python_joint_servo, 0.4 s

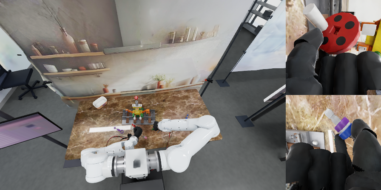R joints 23 -31 -60 -126 -42 0 23, 328 -229 120, -26 -28 -93, -76 -54 37, 23, tips 11 -124 206, 17 -159 190, -24 -127 100, -12 -128 91, 9 -120 81. L joints 64 -55 -4 -111 132 8 -44, 369 12 95, 65 30 -70, 62 -74 26, 7, tips -13 136 198, -9 145 188, -28 125 101, -16 123 93, 2 118 87. Camera -116 -40 1262, 62 -4 -79, -9 -100 -2
right.servo_j([0.408, -0.536, -1.041, -2.191, -0.741, -0.003, 0.408])
right.gripper.move(0.023)
right.move_thumb(0.011, -0.124, 0.206)
right.move_index(0.017, -0.159, 0.190)
right.move_middle(-0.024, -0.127, 0.100)
right.move_ring(-0.012, -0.128, 0.091)
right.move_little(0.009, -0.120, 0.081)
left.servo_j([1.117, -0.951, -0.073, -1.936, 2.304, 0.134, -0.763])
left.gripper.move(0.007)
left.move_thumb(-0.013, 0.136, 0.198)
left.move_index(-0.009, 0.145, 0.188)
left.move_middle(-0.028, 0.125, 0.101)
left.move_ring(-0.016, 0.123, 0.093)
left.move_little(0.002, 0.118, 0.087)

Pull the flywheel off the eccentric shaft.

right.servo_j([0.250, -0.601, -0.966, -2.112, -0.613, 0.218, 0.576])
right.gripper.move(0.000)
right.move_index(0.016, -0.160, 0.190)
left.servo_j([1.191, -1.137, -0.156, -1.828, 2.223, 0.157, -0.989])
left.gripper.move(0.000)
